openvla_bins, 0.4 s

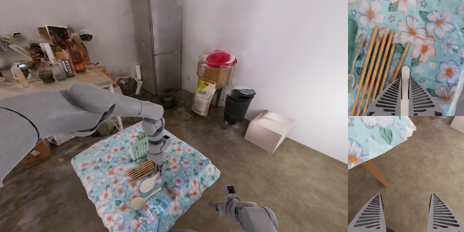R 264 496 791, 1 45 89, 100 2 -2, 119. L -83 311 790, 1 83 55, 82 31 -48, 16. Base. Camera 721, 0 -84 -54

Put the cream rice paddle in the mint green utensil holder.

128 128 128 128 128 128 253 128 118 121 128 128 129 0 128 128 128
